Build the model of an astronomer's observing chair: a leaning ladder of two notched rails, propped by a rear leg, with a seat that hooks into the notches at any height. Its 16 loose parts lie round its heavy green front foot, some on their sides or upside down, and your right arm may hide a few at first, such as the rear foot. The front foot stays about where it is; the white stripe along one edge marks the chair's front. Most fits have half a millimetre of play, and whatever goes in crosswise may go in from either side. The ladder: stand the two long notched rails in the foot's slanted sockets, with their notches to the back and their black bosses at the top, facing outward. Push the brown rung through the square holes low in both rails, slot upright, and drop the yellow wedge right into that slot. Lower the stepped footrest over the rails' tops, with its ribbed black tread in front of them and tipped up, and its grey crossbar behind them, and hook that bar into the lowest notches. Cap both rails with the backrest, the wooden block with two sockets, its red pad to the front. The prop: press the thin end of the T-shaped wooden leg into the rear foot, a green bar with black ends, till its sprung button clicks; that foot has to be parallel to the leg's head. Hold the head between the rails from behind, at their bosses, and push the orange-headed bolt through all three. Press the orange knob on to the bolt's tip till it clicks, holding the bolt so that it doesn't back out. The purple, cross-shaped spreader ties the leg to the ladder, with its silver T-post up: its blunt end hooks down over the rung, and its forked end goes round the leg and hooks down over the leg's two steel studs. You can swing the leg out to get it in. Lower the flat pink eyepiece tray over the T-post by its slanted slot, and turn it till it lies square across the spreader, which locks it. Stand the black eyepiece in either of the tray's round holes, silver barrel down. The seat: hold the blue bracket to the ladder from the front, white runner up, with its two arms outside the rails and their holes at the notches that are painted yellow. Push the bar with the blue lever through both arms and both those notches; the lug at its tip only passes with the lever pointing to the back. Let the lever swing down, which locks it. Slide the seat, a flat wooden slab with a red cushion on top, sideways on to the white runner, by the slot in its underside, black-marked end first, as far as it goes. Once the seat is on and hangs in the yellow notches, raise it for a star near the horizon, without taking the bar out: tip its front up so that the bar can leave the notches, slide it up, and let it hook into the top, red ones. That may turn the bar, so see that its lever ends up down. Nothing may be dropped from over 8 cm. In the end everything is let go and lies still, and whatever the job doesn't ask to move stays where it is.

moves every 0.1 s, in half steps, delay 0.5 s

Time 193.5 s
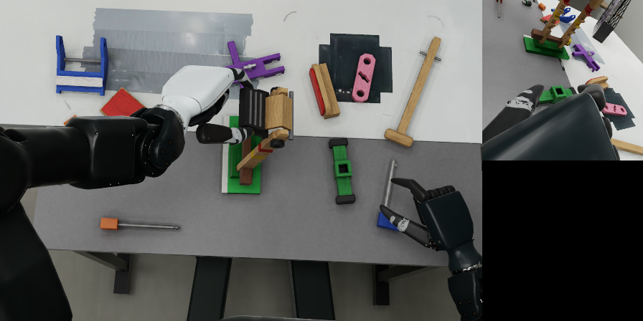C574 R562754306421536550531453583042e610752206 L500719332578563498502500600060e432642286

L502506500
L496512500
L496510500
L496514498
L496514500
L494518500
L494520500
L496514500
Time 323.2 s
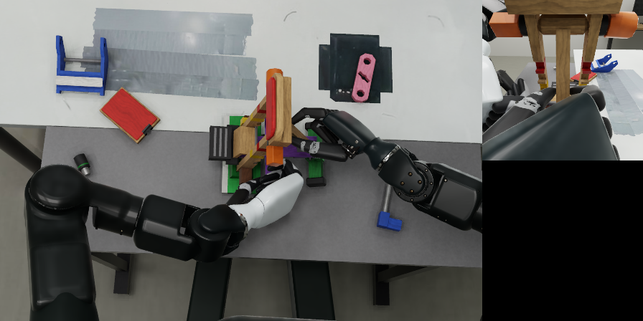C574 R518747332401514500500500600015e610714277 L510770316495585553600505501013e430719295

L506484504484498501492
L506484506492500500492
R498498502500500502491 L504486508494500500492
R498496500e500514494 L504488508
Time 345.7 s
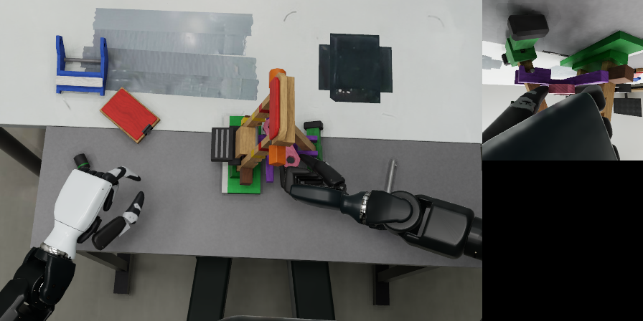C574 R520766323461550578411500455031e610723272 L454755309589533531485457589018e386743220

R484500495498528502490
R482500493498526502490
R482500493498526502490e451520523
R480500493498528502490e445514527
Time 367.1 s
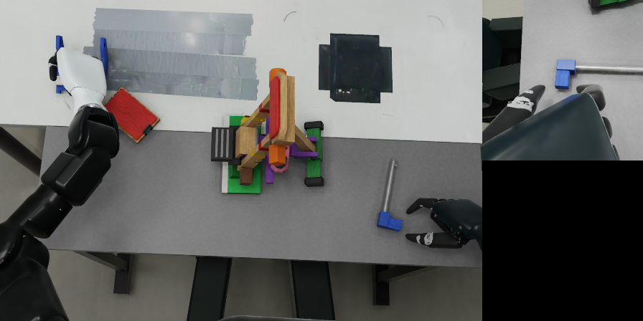C574 R576778297428570499513515598039e631726224 L419774367475591534506467594025e408736276

R496510498 L498506504500500500522
R488510501 L498514504500500500511
R484510501 L498518506e524530491
R486506503 L498514504e523534487
R488506503 L502520500
R488508503 L500518502
R486508501 L498514504
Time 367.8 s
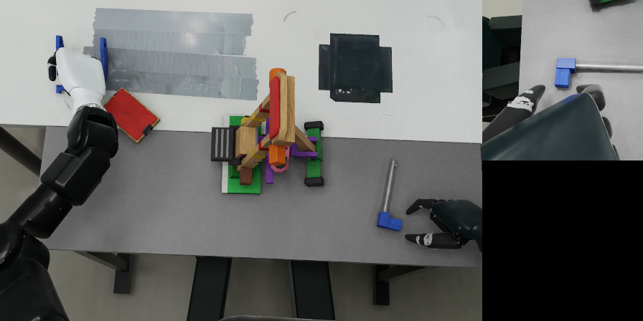C574 R576779297429570499513516598039e630727224 L418775368474591534506466594042e409736276

R486508501 L498514504e524522493
R486508503 L498514504e528528491
R490506503 L504516500
R492502502 L502514498
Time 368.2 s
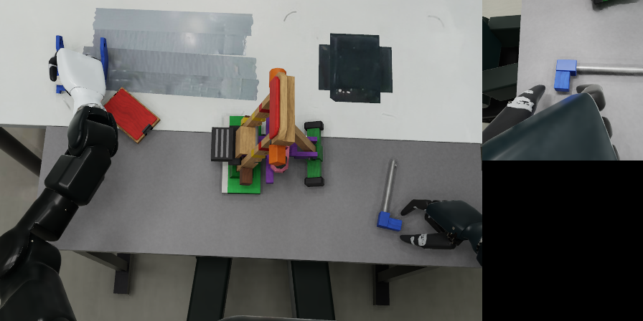C574 R574781297429570498513516598039e629729224 L417778368475591534505467594042e412741274

R494502502 L500506500
R496500502 Le514512495
Le512512495
L504504500
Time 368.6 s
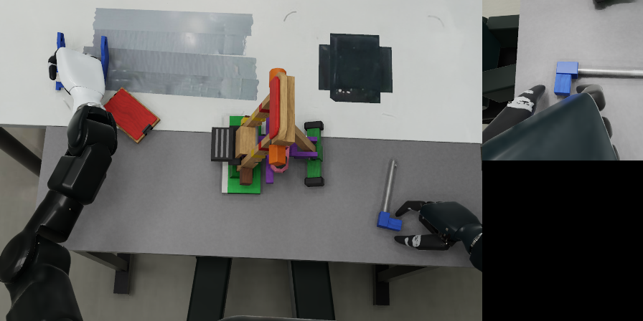C574 R572783297429570498513516598039e628730225 L417779370475591534506466594042e415743274

hold
R498500502502502500465 L504500500500500500460
R500500502502502500465 L504500500500500500460
R500500500502500500487 L504500500500500500466
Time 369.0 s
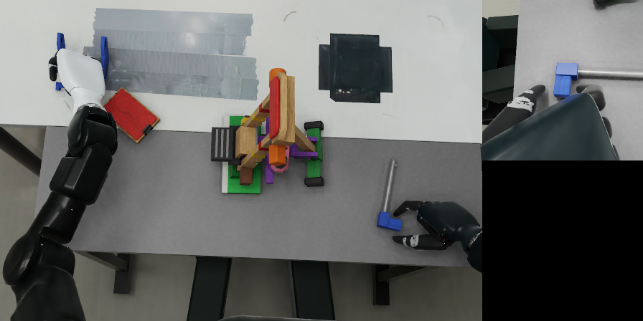C574 R571783297429570498513516598039e628731225 L416780370474591534506467594043e417745273

R500500500502500500487 L504500500500500500466
R500500500500500500487 L502500500500500500466
hold
Le508508498
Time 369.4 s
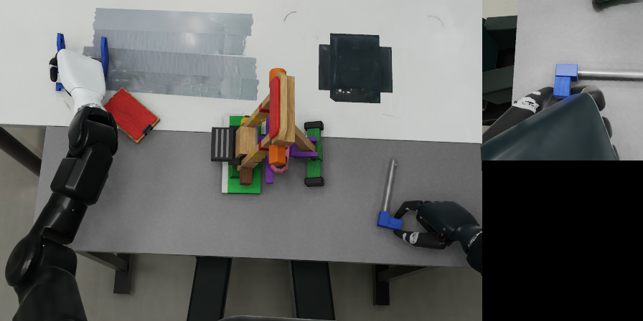C574 R571783297429570499514515598019e628731225 L417781370475591534505467594039e418745273

R500486502 L500486500
R502472504 L496472502e492494502
R502454502 L494452504
R504440506 L492440502
R504458506 L492450506
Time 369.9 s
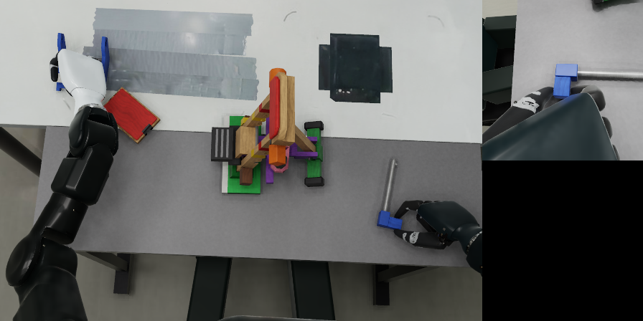C574 R571783297429570500514515598019e628731225 L417781370475591534506466594039e418745273

R504482504 L494472508
L494490502
L494494500
L494494502
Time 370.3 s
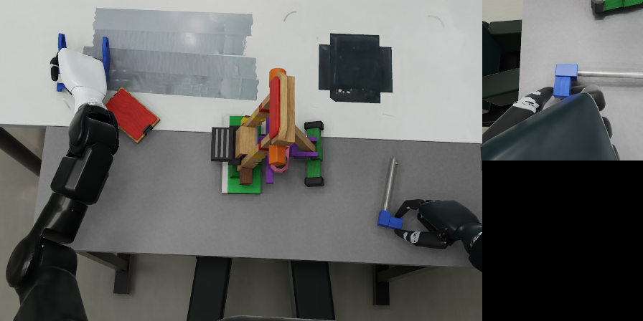C574 R570778297428570499514516598019e629729225 L418777369475592532505469595039e418745273

L494494502
L496494502
L496496502
hold
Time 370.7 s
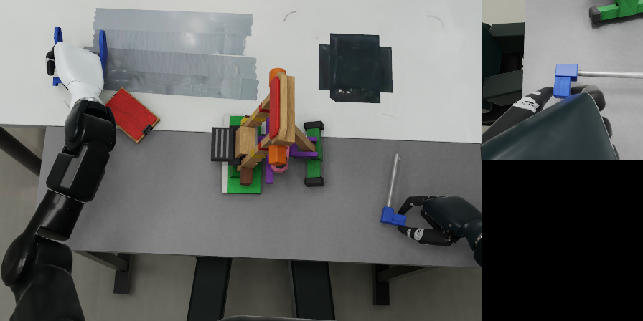C574 R571774298429570500513514598019e630727226 L417773369475591533505467594039e416744274

hold
hold
hold
R472480493507492514490 L525490483494518504490
R445458487515482527490 L550480465491534511490
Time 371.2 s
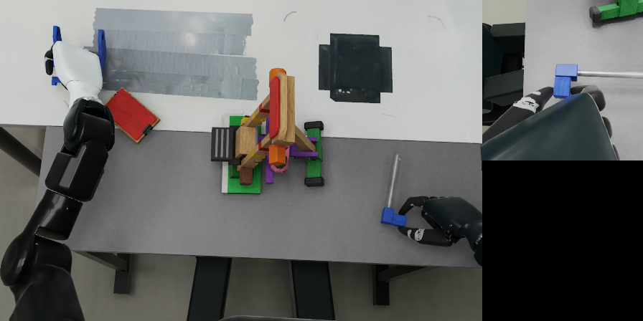C574 R571774298429570499513515598019e630727225 L417773369475591533505467594039e415744273

R425440480518474541490 L565464450489550515490
R415432476515472549490 L575456444485562517490
R405432477508472546490 L571448440485566521490
R393434476502470542490 L569442442487566523490
R379448476495478522490 L573440446487566521490e443410523
R371464477492486502490 L575440448487568521490e452394535
R378478472497496484490 L572438454489568525490
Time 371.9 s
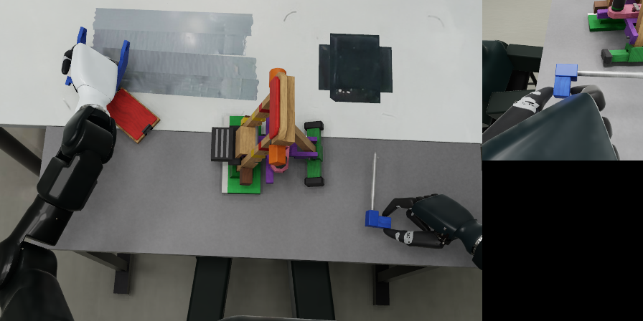C574 R559764295416553494497507600019e629729225 L428767363479592533533475591039e409741271

R390490474504504470490 L574438456489568521490
R427502478510510453490 L574442462489568523490e499302560
R441510489515518441490e319180828 L567442470491564524490
R476520497517522439490e318216770 L567450478493560522490
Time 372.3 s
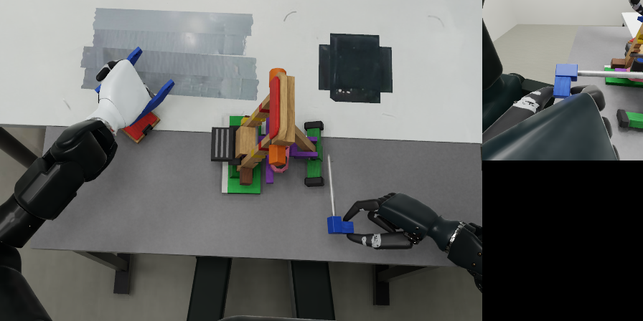C574 R539754291408535481482508598019e624734233 L445759350483594529574493567039e399728273

R512530507519520437490e331250713 L569456486495556520490
R541532520523518439490e356286654 L566474499499538516490
R550522527523512451490 L564488505501524512490e582440536
R533502524520502471490 L540498502498512504490e549472519
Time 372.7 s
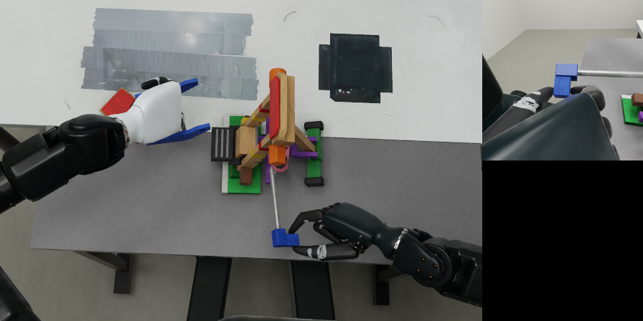C574 R517749285409532476478511597019e621720258 L461751339486596526597507524039e396700282

R507490510510498493490e453442529 L514502501
Re461462522 L500500504
R496498498
R494498500
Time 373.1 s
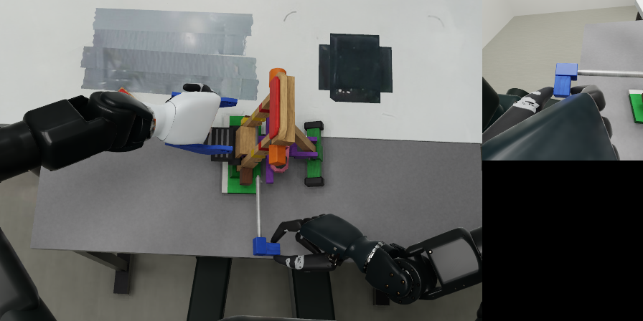C574 R513753283415549483488514598019e605697284 L474745336485595526598518492039e408674291

hold
hold
hold
hold
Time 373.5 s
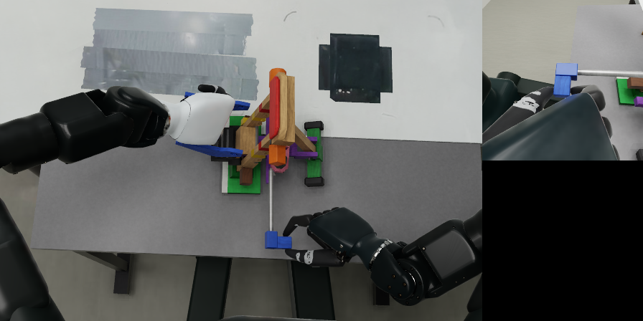C574 R516752285419557487490508599019e598686290 L478745336484595526597519488039e414672293

hold
L508504500
L516506497502500502490
L522508497
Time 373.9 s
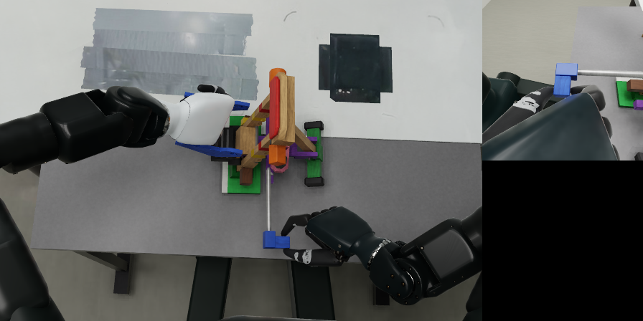C574 R516752285419557487489508599019e597685290 L478746336484595526597519488039e414672293

L524508497502500502490e534476508
L516506495e532468504
L506500494
L501498490
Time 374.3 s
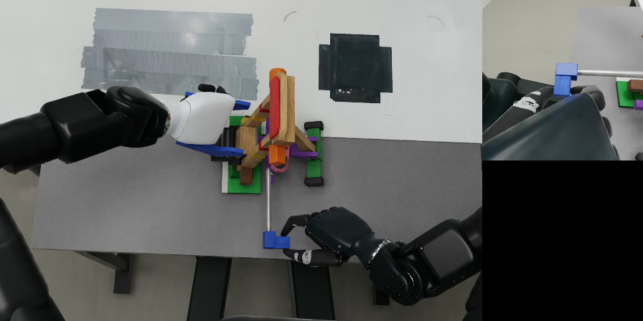C574 R516752285419557487489508599019e597686290 L479746337485595526598519489039e414671293

L499500488
L499502486502492502490e516472497
L503502486504486502490e522470499
L503498486506486504490
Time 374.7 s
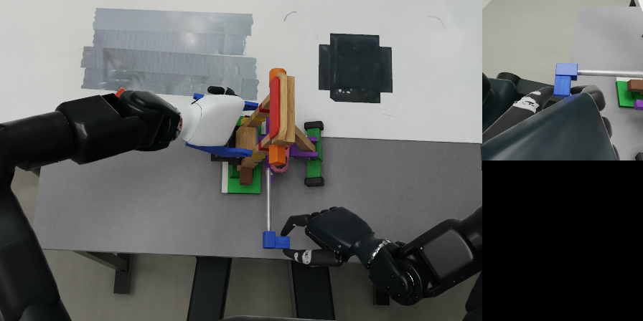C574 R516752285419557487489508599019e597686290 L482747336484595527598520490039e419669295

L507498486506486502490
L510502491504492502490
L514506497
L512504501
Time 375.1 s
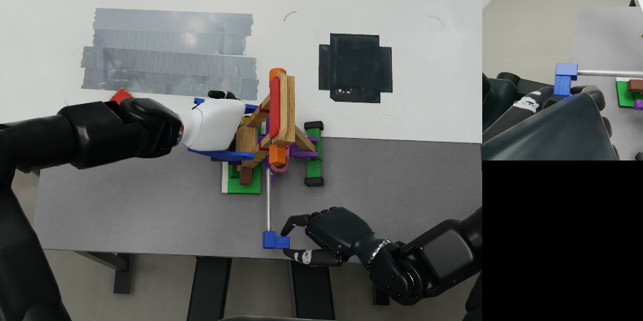C574 R516752285419557487489508599019e597686290 L482747334483595527598519494039e420666295

L508502502
hold
hold
hold
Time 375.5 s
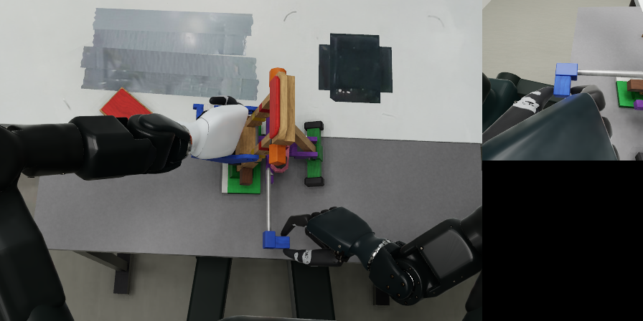C574 R516752285419557487489508599019e597686290 L483748332480594528598520502039e423664295

L508500500
L512500501502500502490
L516502501
L516504499
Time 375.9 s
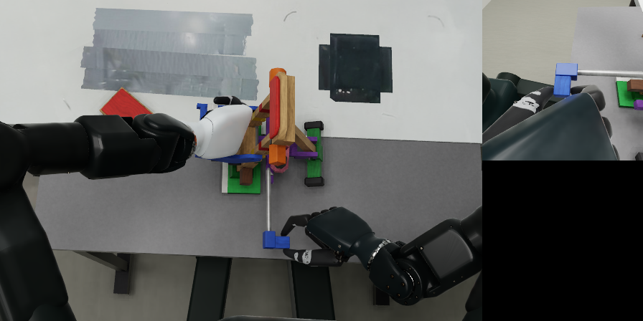C574 R516752285419557487489508599019e597686290 L485748332480594528598520502039e424665296

L514506499
L514506499
L514506499
L514504499
L508502500
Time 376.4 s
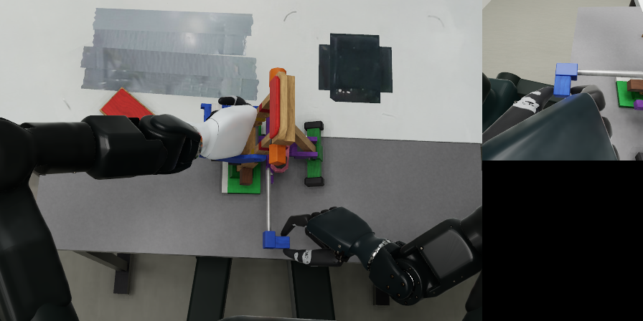C574 R516752285419557487489508599019e597686290 L487748332479593529598521502039e426665296

hold
hold
hold
R498502504
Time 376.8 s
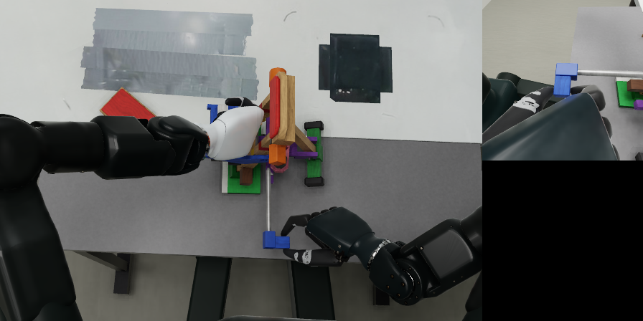C574 R516752285419557487489508599019e597686290 L489749332479593529598521502039e428666297

R494504508500502498490
R491506511e471492516
R489504511504502500490e467492516
R490502507
R494502498
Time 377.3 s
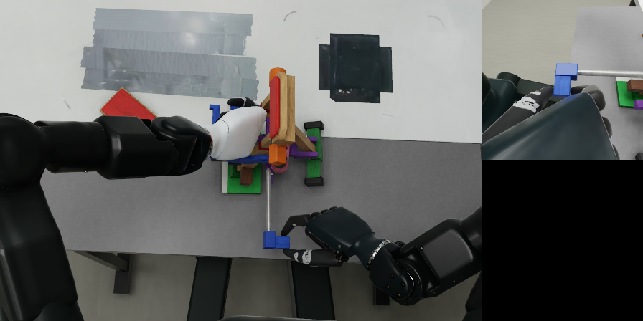C574 R516752285419557487490508599019e597685291 L490749332479593529598521502039e429666297

hold
hold
hold
hold
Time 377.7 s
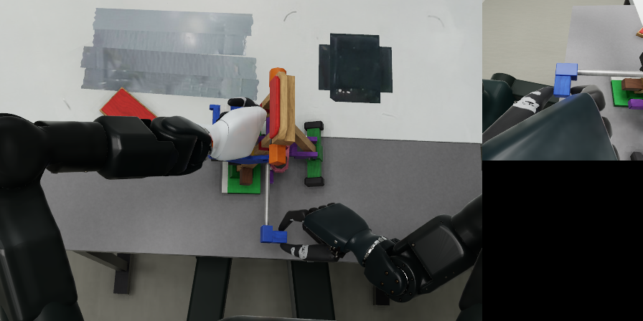C574 R515753287419557489492507599019e593685292 L490749332479593529598521502039e429666297

R498500500
R498500502
R500500504
R500500508
R500498508
R501498510
R500498508
R503498510
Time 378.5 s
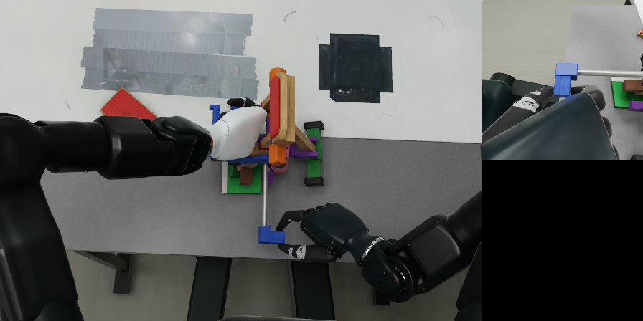C574 R514754287419558489492507599019e592685293 L490749332479593529598521502039e429666297

R502498508
R501496512
R501496514
R501496518
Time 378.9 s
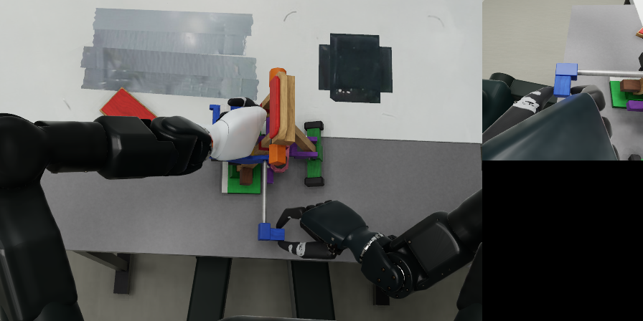C574 R514754289419558489492507599019e592684293 L490749332479593529598521502039e429666297

R501498516
R500498508
hold
hold
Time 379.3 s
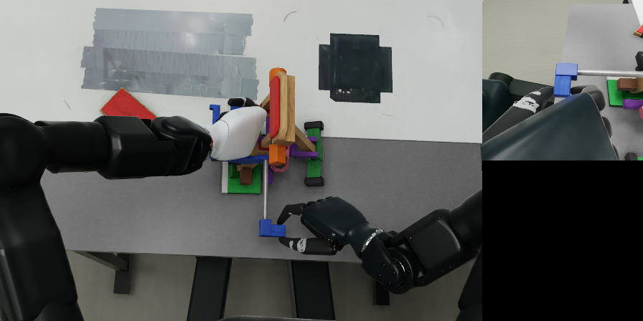C574 R514754290419558489492508599019e593683293 L490749332479593529598521502039e429666297

hold
R502500504
R502500506500500502490
R501500522
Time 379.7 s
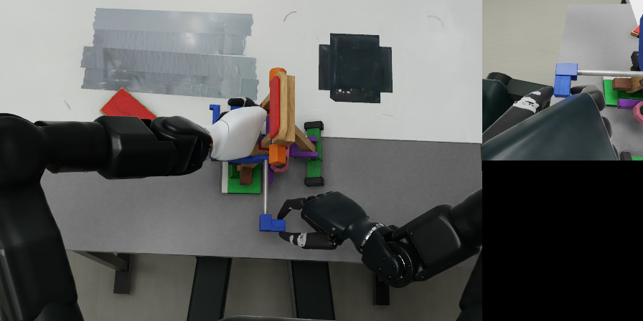C574 R514754292419558489492508599019e593682292 L490749332479593529598521502039e429666297

R500498538
R502498546
R500496546
R500496530
R499496526
R499496526
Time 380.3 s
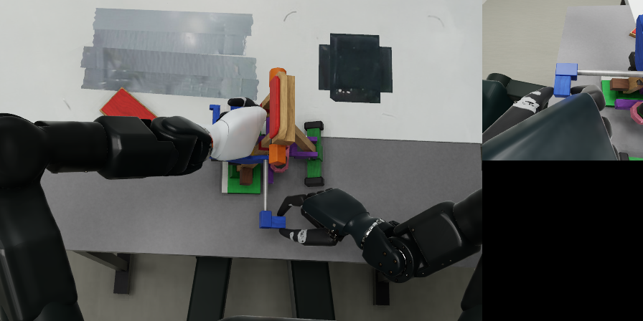C574 R514754295419557488491508599019e594681292 L490749332479593529598521502039e429666297

R502496530
R499496518
R499498516
R499498516
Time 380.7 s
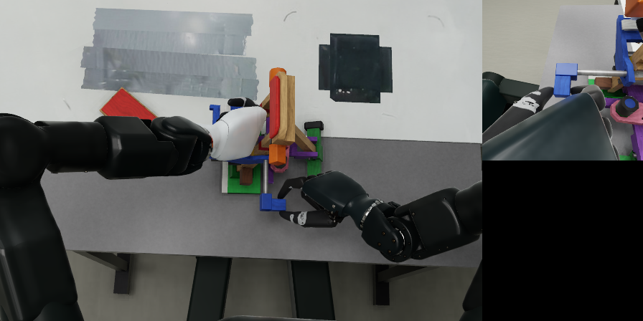C574 R515754301419557488491508599019e594679292 L490749332479593529598521502039e429666297

R499498518
R499498518
R497498518
R497498514
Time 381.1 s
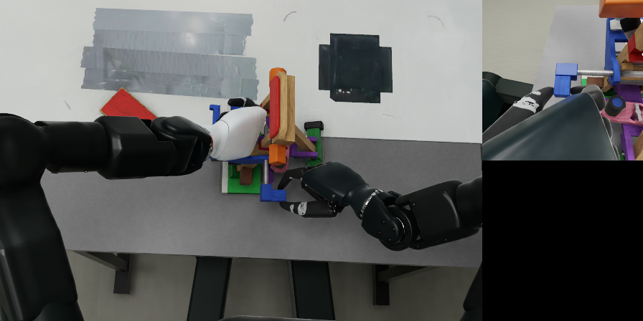C574 R515754305419557488491508599019e594678292 L490749332479593529598521502039e429666297

R498498508
R498498504
hold
hold
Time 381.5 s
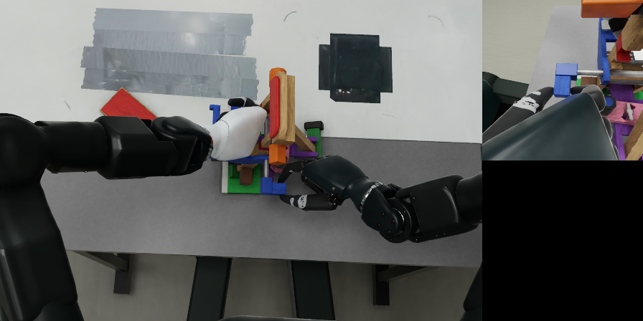C574 R515754308419557489491507599019e593678292 L490749332479593529598521502039e429666297

hold
R498496502
R498496500502498502490
R498496502
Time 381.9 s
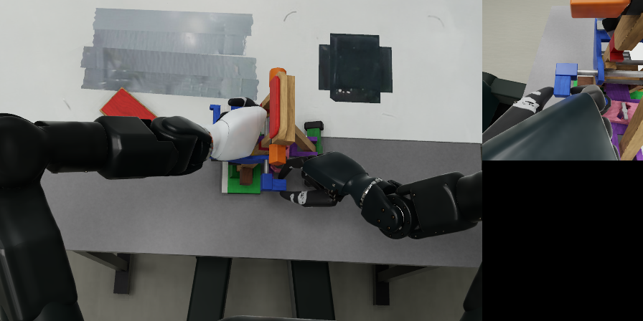C574 R515754310419557489492507599019e593678292 L490749332479593529598521502039e429666297

R496498504
R496498506
R498498506
R498498506
R498498508
R497498510
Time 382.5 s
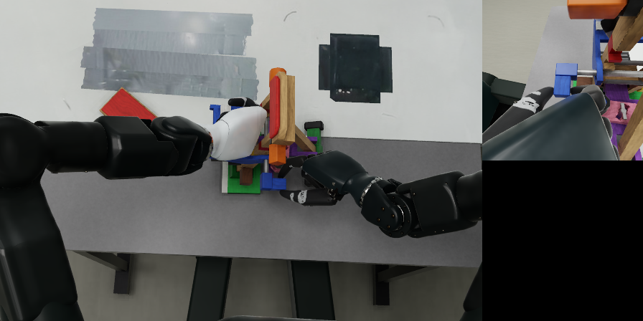C574 R515754310419557489492507599019e593677292 L490749332479593529598521502039e429666297

R497498514
R497498516
R497498512
R496496504
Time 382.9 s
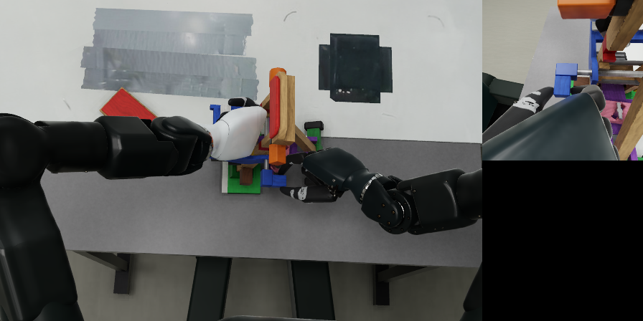C574 R515754312419557489492507599019e593677292 L490749332479593529598521502039e429666297

R496496502
R496498502
R496498500
R496496500
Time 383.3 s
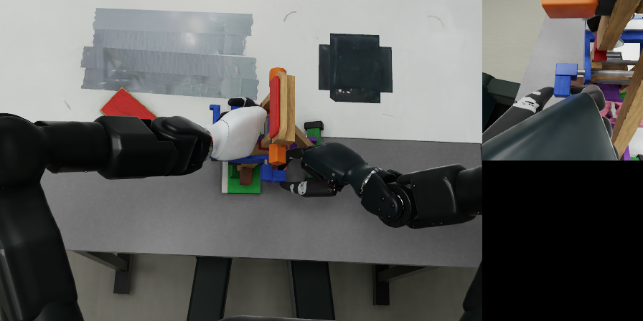C574 R515754314419557489491507599019e593677292 L490749332479593529598521502039e429666297

R498496500
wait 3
R498496502
R500496506
R501496510
R501496512
R501496510
R500496508
R500496506
R498498506
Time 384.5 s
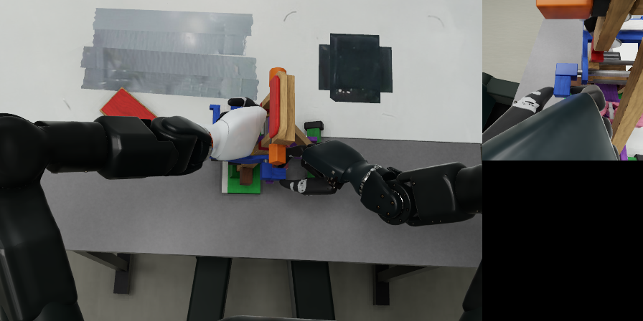C574 R515754315419557488491507599019e593677292 L490749332479593529598521502039e429666297

R498498506
R500498504
hold
hold
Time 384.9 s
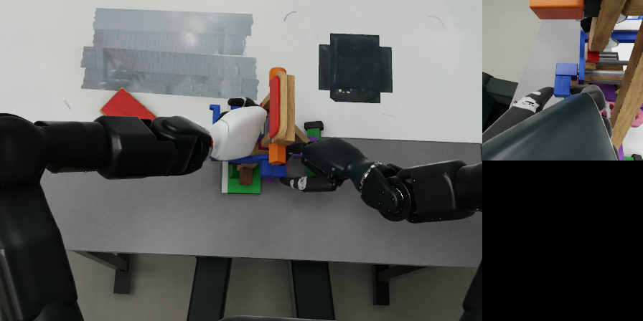C574 R515754316419557488491507599019e593677292 L490749332479593529598521502039e429666297

R500498502500500502521
R500498502500500502521
R500498502500500500510
R506510496498500496505
R506508496
R504508496
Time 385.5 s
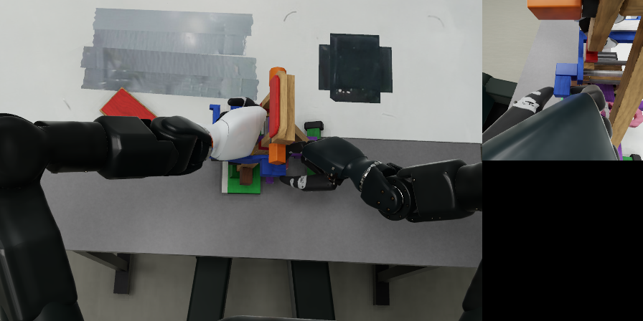C574 R515754316419557488491507599019e593677292 L490749332479593529598521502039e429666297

R504506498
R504506498
R502504498
hold
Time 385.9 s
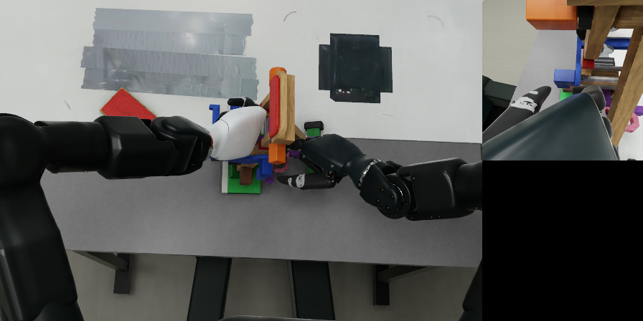C574 R514752317418555489491506599027e593677292 L490749332479593529598521502039e429666297

R530484502
R558464505502500500500
R595448511512510501500
R613442510518516503500
R628452499522520505500
R636458495526522507500e620506385
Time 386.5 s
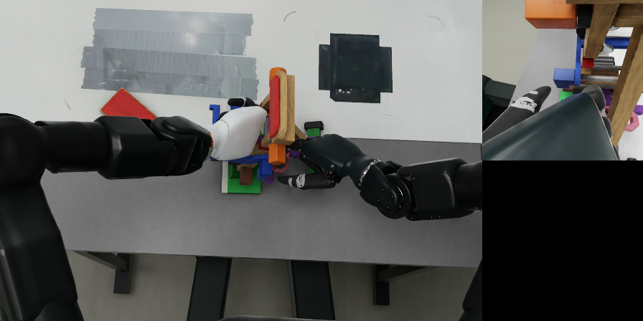C574 R515752316418556488490507599027e594676291 L490749332479593529598521502039e429666297

R639484481532530508500e616538380
R643506472541538512500
R598550459539538512500
R552584453535536510500
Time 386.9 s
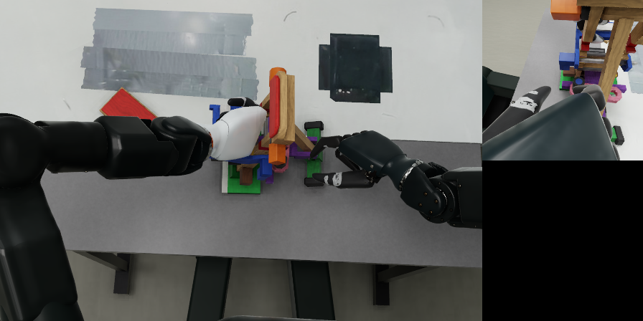C574 R531744317418557496494499600027e607671281 L490749332479593529598521502039e429666297

R517594447522524509500e522654463
R507592452513518509500e528658422
R518562469504514506500
R519544477496510502500
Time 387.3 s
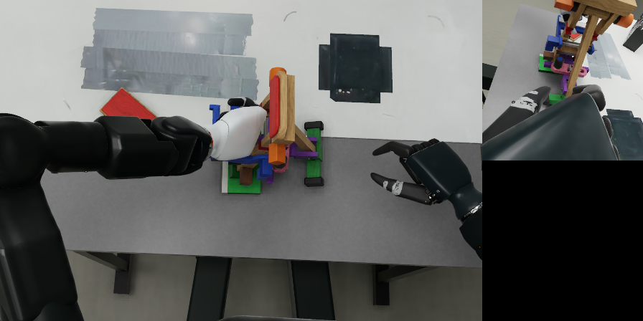C574 R555739315417548528513467594027e625678262 L490749332479593529598521502039e429666297

R505516490
hold
hold
hold
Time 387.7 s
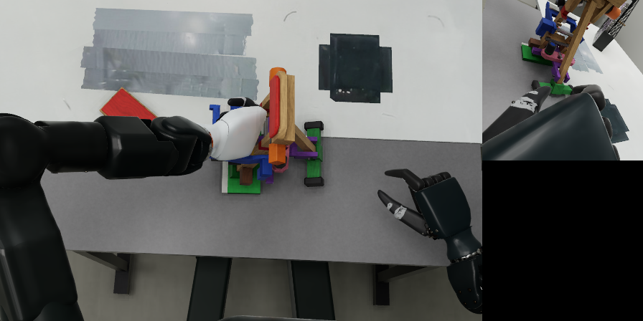C574 R559750309420535548528451583027e629700256 L490749332479593529598521502039e429666297

L494502500496500500490
L488502501494502498490
L492506500497502490490
L494510500501500482490
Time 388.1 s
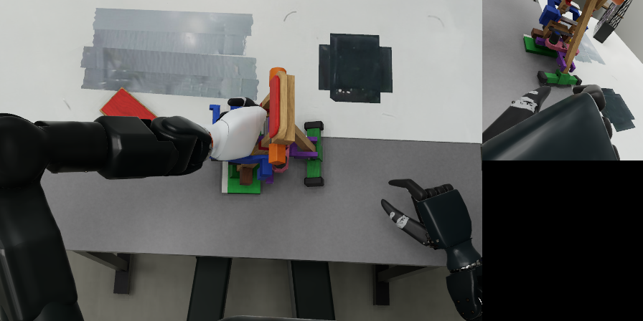C574 R561754307421536550531453582027e630704252 L490749332479593529598521502039e429666297

L494516500499498478490
L494518498497498476490
L496514500499498480490
L496510498499498490490
hold
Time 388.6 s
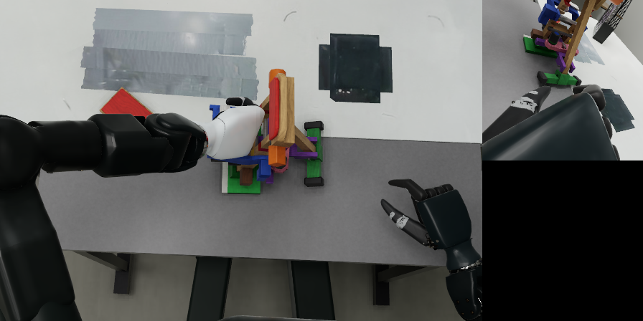C574 R561754307421536550531452582027e630705252 L490749332484595528599517500039e426667297

hold
hold
hold
L500500500500500500519
